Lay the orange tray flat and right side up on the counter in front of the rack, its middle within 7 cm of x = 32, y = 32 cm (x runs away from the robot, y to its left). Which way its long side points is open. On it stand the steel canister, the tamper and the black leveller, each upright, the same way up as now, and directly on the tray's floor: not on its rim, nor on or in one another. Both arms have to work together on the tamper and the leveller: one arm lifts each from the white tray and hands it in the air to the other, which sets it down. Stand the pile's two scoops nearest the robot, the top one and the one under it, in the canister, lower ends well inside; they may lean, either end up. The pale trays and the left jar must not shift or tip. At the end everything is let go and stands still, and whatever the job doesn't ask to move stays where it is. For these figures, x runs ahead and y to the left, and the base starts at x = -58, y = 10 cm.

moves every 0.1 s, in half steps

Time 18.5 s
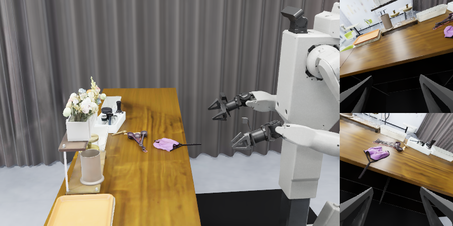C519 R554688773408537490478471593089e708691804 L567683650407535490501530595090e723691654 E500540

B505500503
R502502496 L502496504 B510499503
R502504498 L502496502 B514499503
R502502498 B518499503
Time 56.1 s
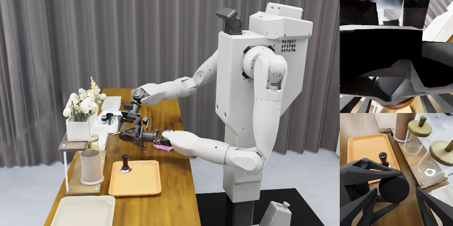C519 R441685697476561425403491523073e524667821 L439689697401499515509578563076e593699646 E500540

R502496509
R502488517
R507478543504500499500 L507502487504498499490
R510470562 L512504474509496496490
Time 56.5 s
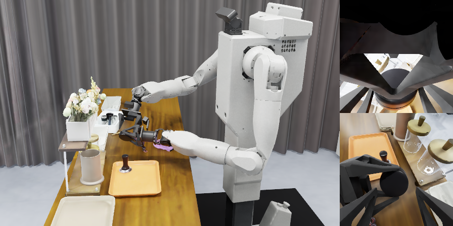C519 R442683702476562426403490523073e525664825 L439688696401498515508577564076e594699646 E500540

R521484589513496499487 L530514443518494492490
R531508604521492497487 L545526422525492489490
R544536619532488495478 L558532399530488486490
R547552626538486494485 L567542388533486483490
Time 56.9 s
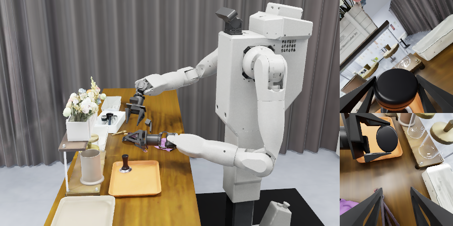C519 R449685721482573434402490515048e529653839 L446689679400501507506563578076e604700645 E500540

R550558629538486494476 L568540391535488481490
R544556629538488496486 L567540394535488481490
R533548606531490499483 L550534392537488484490
R526550582523490497492 L533536395537488484490
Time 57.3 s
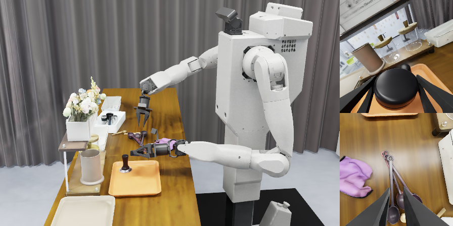C519 R457696742489587451401490506025e534641851 L456694659401510499504543590076e618699644 E500540

R516548545513494497495 L497540397541486483490
R509546516504498499500 L472538397543486481490
R503534503 L451538409543486483490
R502528500 L442534415540488487490
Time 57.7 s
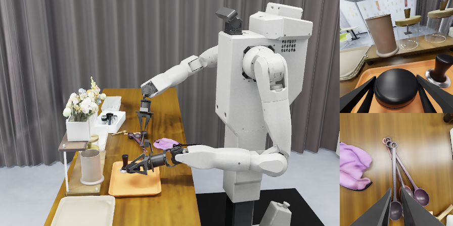C519 R459704748491589456400491502019e535640852 L452703634403524492495513599076e613700647 E500540

R504516499 L451542437531490489490
R500506498 L464548459525494491490
L483554486513500495490
L493558503507504497490
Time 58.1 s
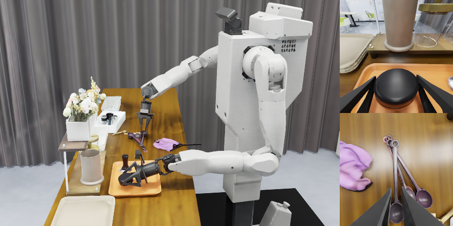C519 R459705748491589456400491502019e535641852 L446712625405530490489501599076e605700650 E500540

L500542508
L500532508e500502510
L500518508e500502510
L501518513
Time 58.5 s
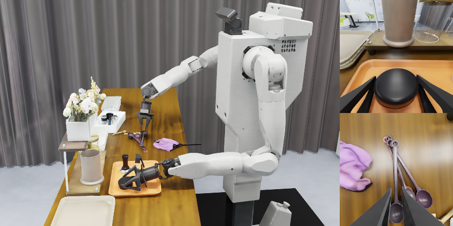C519 R459705748491589456400491502019e535641852 L446715625405529490490500599076e605701651 E500540

L502516509503502497515
L504516507503502497515
L504516507503504497512
L504518507
